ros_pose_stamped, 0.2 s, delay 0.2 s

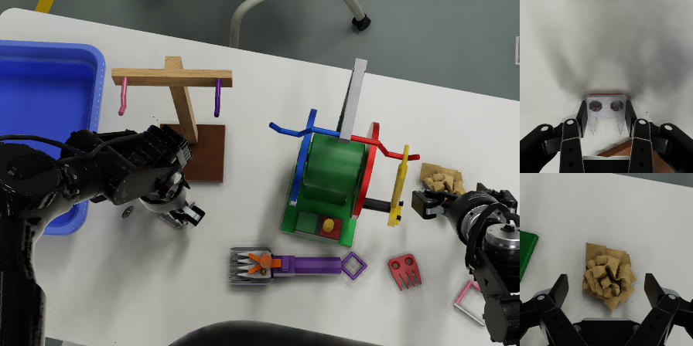R 486 -190 72, 60 15 -78, 25 -97 1, 87. L 346 257 11, 0 -1 -100, 35 94 -1, 46. Camera 78 32 1034, 35 9 -93, 25 -97 0
right_pose: {position: {x: 0.4861, y: -0.1902, z: 0.0718}, orientation: {x: -0.936, y: -0.121, z: -0.327, w: 0.038}}
right_gripper: {position: 0.0874}
left_pose: {position: {x: 0.3464, y: 0.2566, z: 0.0108}, orientation: {x: -0.177, y: -0.984, z: 0.004, w: 0.001}}
left_gripper: {position: 0.0461}

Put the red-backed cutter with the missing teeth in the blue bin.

right_pose: {position: {x: 0.4860, y: -0.1903, z: 0.0716}, orientation: {x: -0.936, y: -0.122, z: -0.327, w: 0.037}}
left_pose: {position: {x: 0.3459, y: 0.2563, z: 0.0109}, orientation: {x: -0.177, y: -0.984, z: 0.005, w: 0.002}}
left_gripper: {position: 0.0011}
